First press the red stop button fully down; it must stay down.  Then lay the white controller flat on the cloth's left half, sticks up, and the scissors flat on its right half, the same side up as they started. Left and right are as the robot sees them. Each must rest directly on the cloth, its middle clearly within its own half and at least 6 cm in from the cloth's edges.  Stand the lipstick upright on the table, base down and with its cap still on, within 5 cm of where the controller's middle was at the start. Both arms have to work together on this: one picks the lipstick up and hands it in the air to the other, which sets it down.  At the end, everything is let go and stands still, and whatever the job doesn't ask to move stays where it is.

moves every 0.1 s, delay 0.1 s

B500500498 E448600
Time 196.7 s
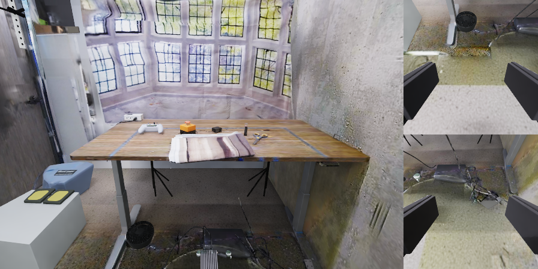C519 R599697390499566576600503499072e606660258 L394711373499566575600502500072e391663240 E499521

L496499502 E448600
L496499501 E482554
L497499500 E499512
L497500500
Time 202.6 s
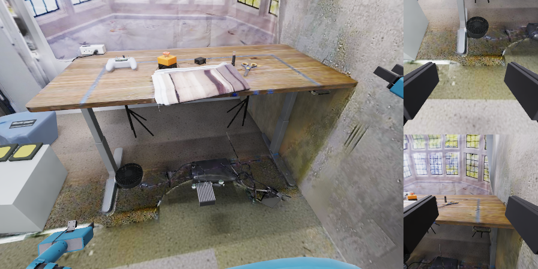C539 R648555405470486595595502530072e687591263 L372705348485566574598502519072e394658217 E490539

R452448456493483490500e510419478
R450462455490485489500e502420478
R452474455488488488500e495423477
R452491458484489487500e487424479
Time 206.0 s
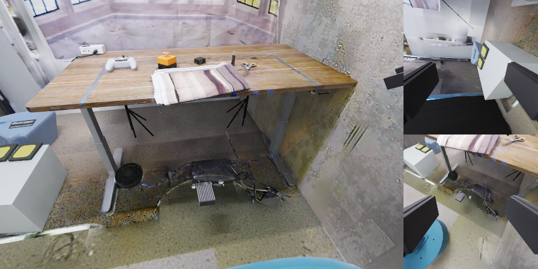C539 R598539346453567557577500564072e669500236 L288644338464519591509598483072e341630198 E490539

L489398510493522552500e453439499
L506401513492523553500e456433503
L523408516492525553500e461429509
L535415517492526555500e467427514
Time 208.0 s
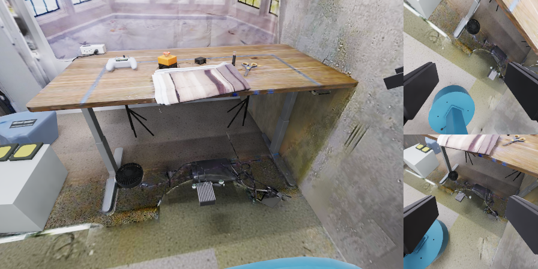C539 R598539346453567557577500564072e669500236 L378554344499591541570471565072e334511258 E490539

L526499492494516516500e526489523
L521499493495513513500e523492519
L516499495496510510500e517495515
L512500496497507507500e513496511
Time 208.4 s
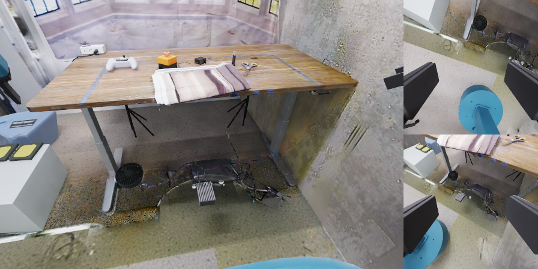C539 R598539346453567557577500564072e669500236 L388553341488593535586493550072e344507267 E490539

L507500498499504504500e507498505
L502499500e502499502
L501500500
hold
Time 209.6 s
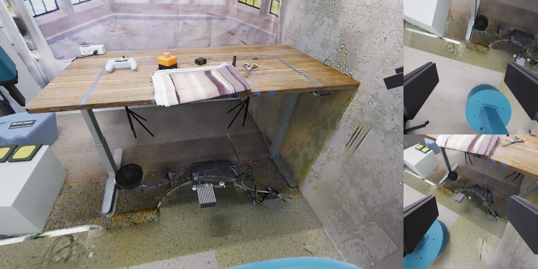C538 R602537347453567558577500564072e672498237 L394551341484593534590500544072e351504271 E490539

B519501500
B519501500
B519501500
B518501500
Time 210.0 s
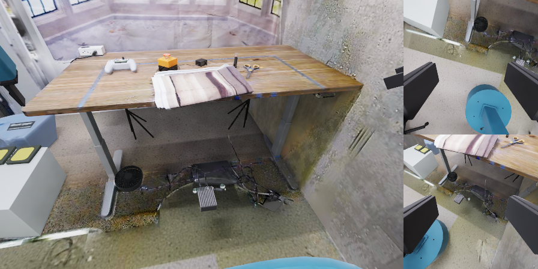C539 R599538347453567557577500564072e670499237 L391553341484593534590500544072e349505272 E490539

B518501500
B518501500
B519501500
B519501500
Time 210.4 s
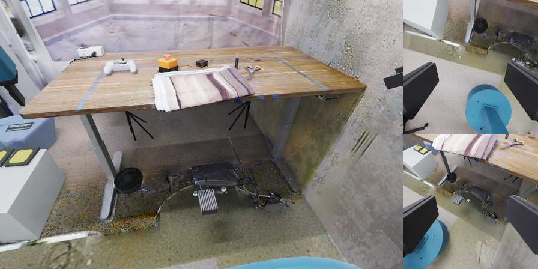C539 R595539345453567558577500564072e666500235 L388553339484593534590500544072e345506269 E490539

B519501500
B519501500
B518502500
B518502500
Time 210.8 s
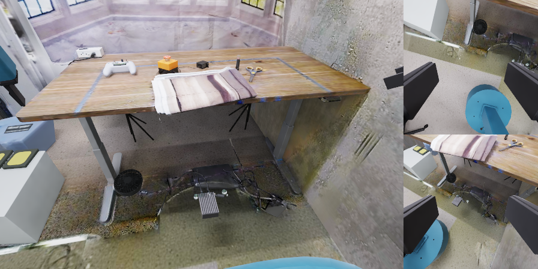C539 R599540348453567558577500564072e669500238 L392554342484593534590500544072e348506273 E490539

B518502500
B519501500
B519501500
B519501500
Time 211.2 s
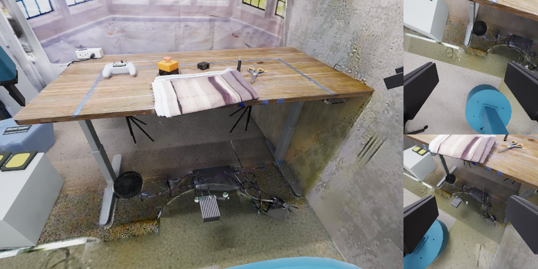C537 R598537350453567557577500564072e669498240 L391552343483593534590500544072e348504273 E490539

B519501500
B518501500
B518501500
B518501500
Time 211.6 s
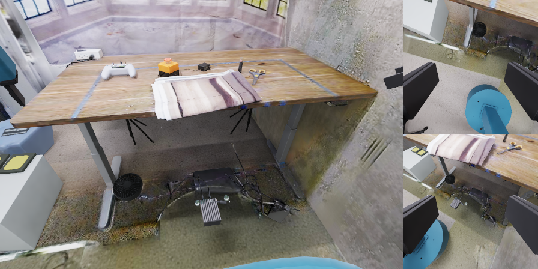C539 R601541347452567557576500564072e672501238 L393555339483593534589500545072e351507269 E490539

B518501500
B519501500
B519501500
B519501500
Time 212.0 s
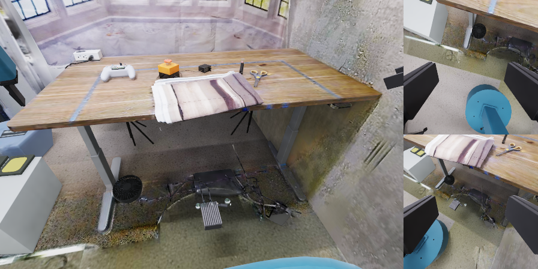C539 R604539347453567558577500563072e674500236 L396553342484593534590500543072e353506273 E490539

B519501500
B519501500
B518501500
B518501500
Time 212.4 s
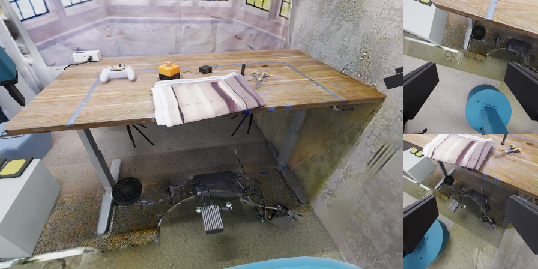C539 R601538343454567558578500563072e670499232 L394553340484593534590500543072e350505271 E490539

B518501500
B518501500
B519501500
B519502500
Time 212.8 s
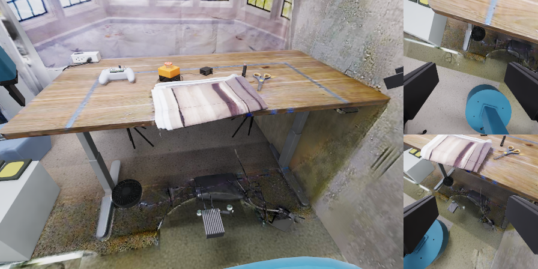C539 R599540346453567557577500564072e669501236 L391554340484593534590500544072e348507270 E490539

B519502500
B519502500
B519501500
B518501500
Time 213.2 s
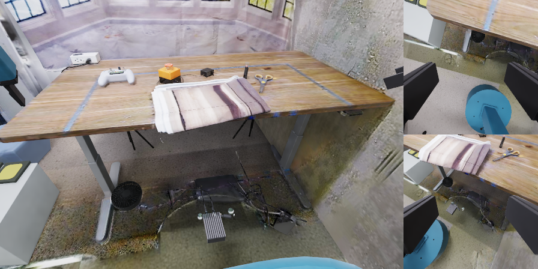C539 R604540350452567557577500564072e676501240 L397554342483593534589500545072e355507272 E490539

B518501500
B518501500
B518501500
B519501500
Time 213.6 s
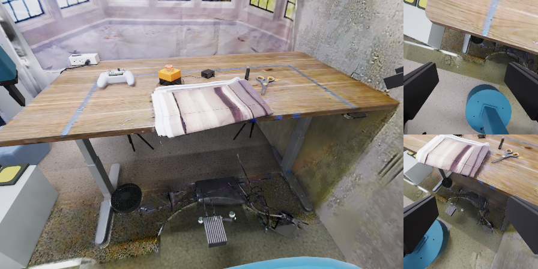C539 R601541346453567558577500564072e671502236 L393555341484593534590500544072e350507271 E490539

B519501500
B519501500
B519501500
B518501500
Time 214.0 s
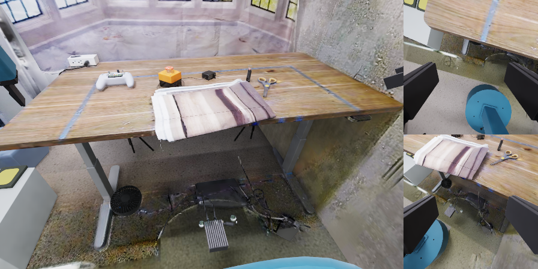C539 R597540347453567558578500563072e666500236 L389554343484593534590500543072e346506273 E490539

B518501500
B518501500
B519501500
B519501500
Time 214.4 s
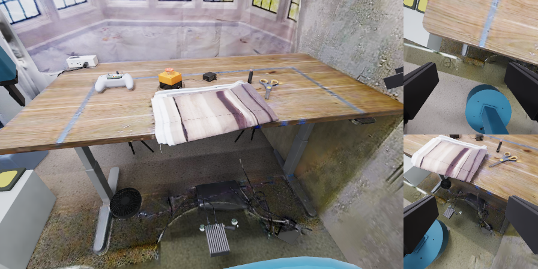C539 R598538346453567557577500564072e669499236 L391553340484593534590500544072e348505270 E490539

B519501500
B519501500
B518501500
B518501500
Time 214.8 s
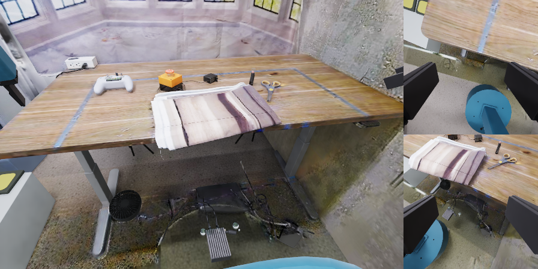C539 R599540348453567557577500564072e669501238 L391554342484593534590500544072e348507272 E490539

B518502500
B518502500
B519502500
B519501500
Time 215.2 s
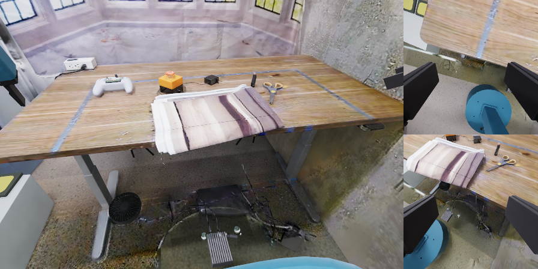C539 R598540345453567558577500564072e669501235 L391554340484593534590500544072e348507270 E490539

B519501500
B519501500
B518501500
B518501500
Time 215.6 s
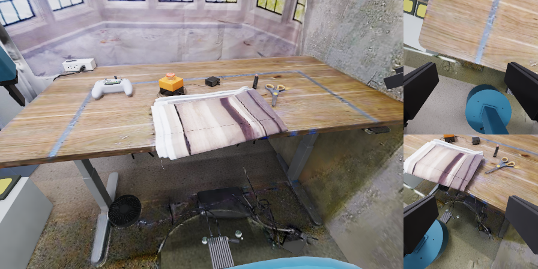C539 R602540344453567558577500564072e672501234 L394554339484593534590500544072e351507269 E490539

B518501500
B519501500
B519501500
B519501500
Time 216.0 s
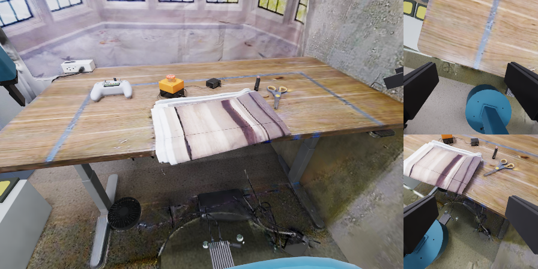C539 R604542345453567558578500563072e673503235 L396556342484593534590500543072e353509273 E490539

B519501500
B518501500
B518501500
B518501500
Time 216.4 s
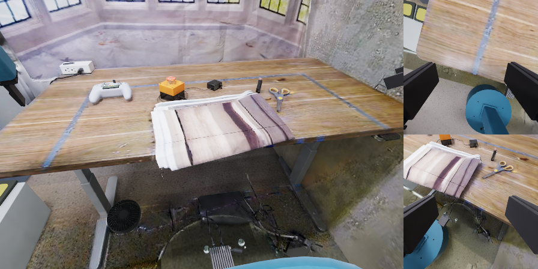C538 R598539350453567557577500564072e669499240 L390553344484593534590500544072e348505274 E490539

B518501500
B519501500
B519501500
B519501500
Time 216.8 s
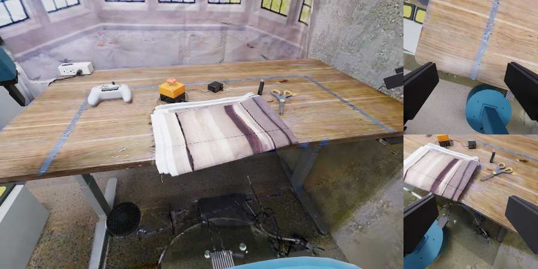C539 R599540347453567558578500563072e668500236 L391554344484593534590500543072e348506274 E490539

B519502500
B518502500
B518502500
B518501500
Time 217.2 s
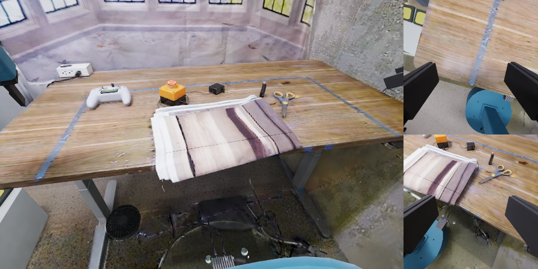C538 R596537349452567557576500564072e667497240 L388551341483593534589500545072e346503271 E490539

B519501500
B519501500
B519501500
B519501500
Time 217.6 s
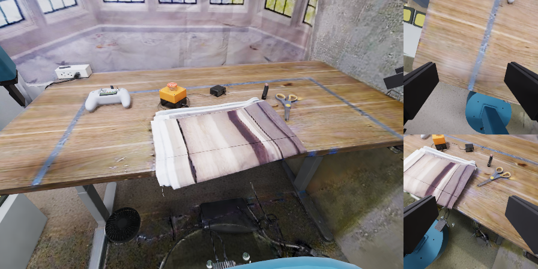C539 R599540345453567558578500563072e668500235 L391554341484593534590500543072e348506271 E490539

B518501500
B518501500
B518501500
B519501500
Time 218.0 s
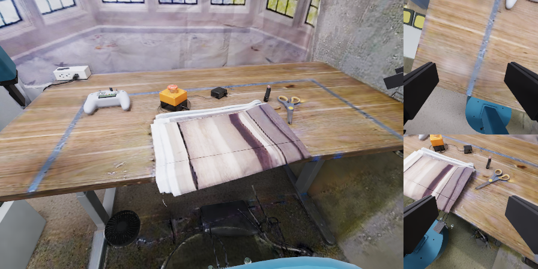C539 R600540347452567557576500564072e672501237 L393554339483593534589500545072e351507269 E490539

B519501500
B519501500
B519501500
B518501500
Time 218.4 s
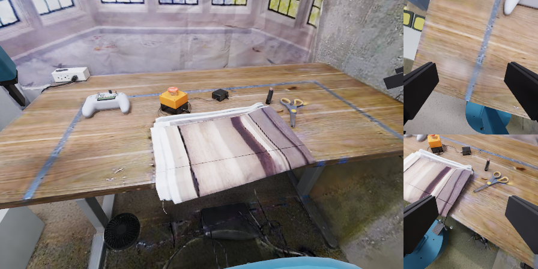C539 R602540346453567558578500563072e672500236 L395554342484593534590500543072e351506273 E490539

B518501500
B518501500
B518501500
B519501500
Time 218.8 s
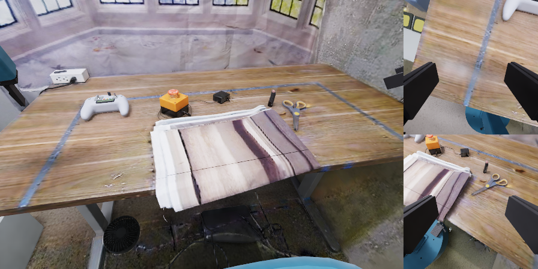C539 R598542346453567558577500564072e668503236 L390556341484593534590500544072e347509271 E490539

B519502500
B519502500
B519502500
B519501500
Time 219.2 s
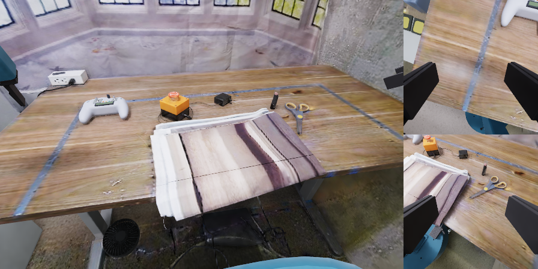C539 R601538348453567558577500564072e672498238 L394552342484593534590500544072e351504272 E490539

B518501500
B518501500
B518501500
B518501500
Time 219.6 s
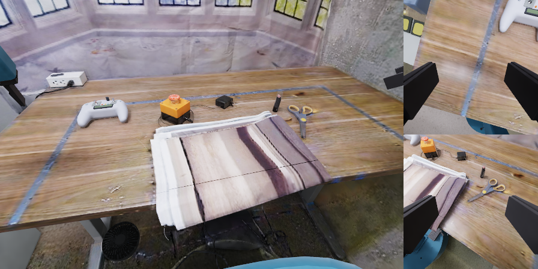C539 R600540347453567558577500563072e669501236 L392554342484593534590500543072e349507273 E490539

B519501500
B519501500
B519501500
B519501500
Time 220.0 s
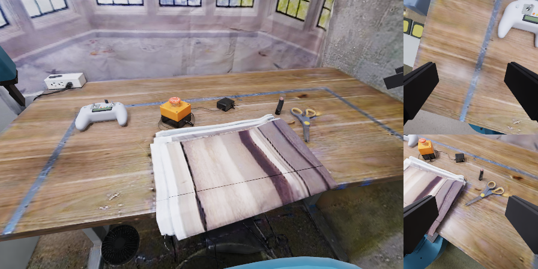C539 R598541346452567557577500564072e669502237 L390555340483593534590500544072e348507269 E490539

B518501500
B513501500
B508501500
hold
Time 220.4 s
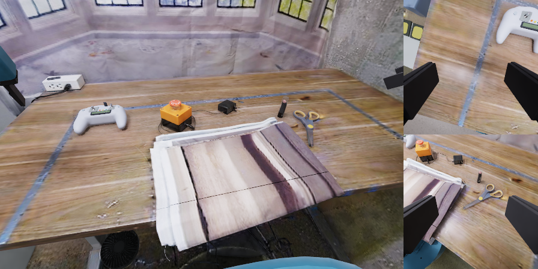C539 R595543349453567558577500563072e665504239 L388557344484593534590500544072e345510274 E490539

hold
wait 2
L508500507500503500500e505499504
L531501526503510500500e519497515
L561503547506517500500e536497528
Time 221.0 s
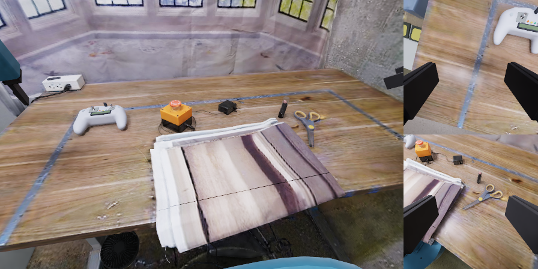C539 R595543349453567558577500563072e665504239 L391557347485592536592500539072e348510277 E490539

L588507559508523500500e553498538
L606511563510527500500e564502540
L618514558511529501500e571507539
L619516547511528501500e572512533
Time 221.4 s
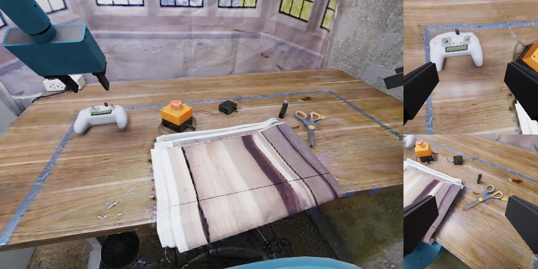C539 R595543349453567558577500563072e665504238 L431560374502586552600496502072e370510291 E490539

L609516534511525501500e564515525
L586513521509519501500e551515517
L552509509505511500500e531510509
L520504502502504500500e511503503
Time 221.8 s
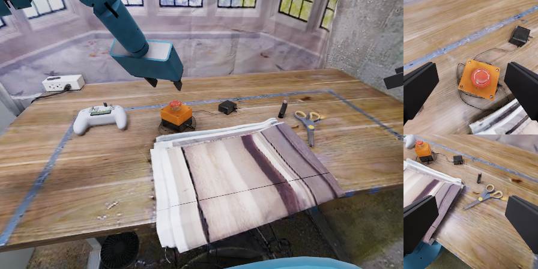C539 R596543349453567558577500563072e665504238 L474565387520577560595500468072e394515301 E490539

L503501500
hold
hold
hold
L500504500500500500460
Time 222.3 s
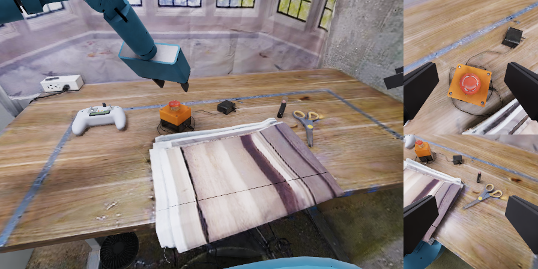C539 R595543349453567558577500563072e665504238 L476566387522577561594500467072e396516302 E490539

L499507501500500500460
L499509501500500500460
L500509500500500500460
L500509500500500500472
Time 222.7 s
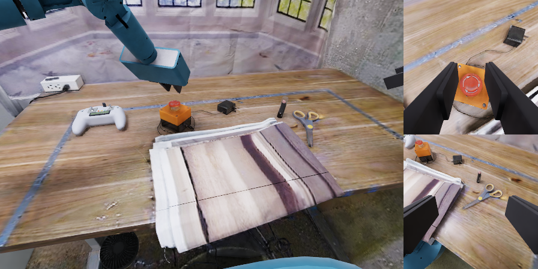C539 R595543349453567558577500563072e665504238 L476568388522576561594500467020e396517303 E490539

L499509500500500500487
L499508500
L499508501
L500509501
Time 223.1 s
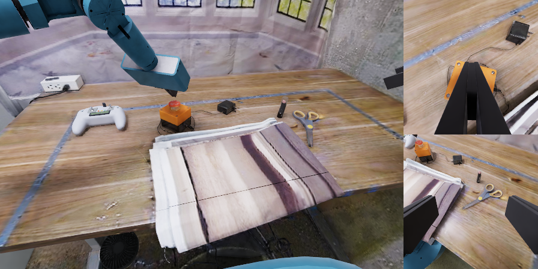C539 R595543349453567558577500563072e665504238 L476572388522576561594500466000e395518303 E490539

L500509500
L500507500
L499504500
L500504500
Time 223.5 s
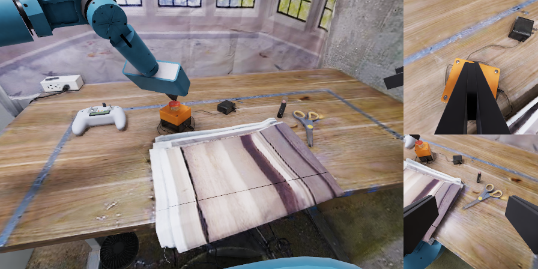C539 R595543349453567558577500563072e665504238 L476575388522576561594500466000e395519304 E490539

L500504500
L500504500
L500504500
L500504500
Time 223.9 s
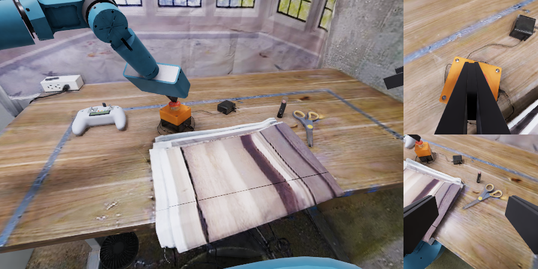C539 R595543349453567558577500563072e665504238 L476577388522576561594500466000e394520304 E490539

L500504500
L500502500
hold
L500494500
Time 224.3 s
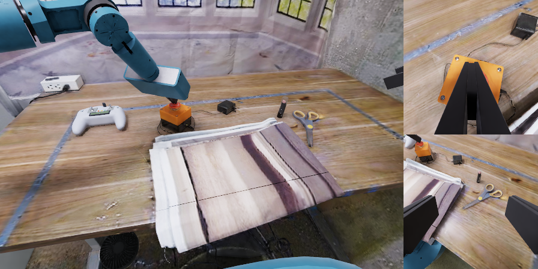C539 R595543349453567558577500563072e665504238 L476578388522576561594500467000e394520304 E490539

L500488500
L500490500
L500490500500500500540
L500488500500500500540
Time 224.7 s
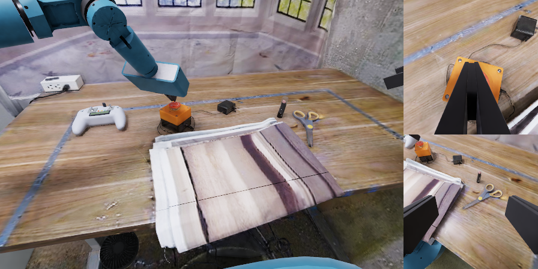C539 R595543349453567558577500563072e665504238 L475575388521577561594500467005e394519304 E490539

L500487500500500500540
L500487500500500500537
L501487500500500500522
L501487500500500500506
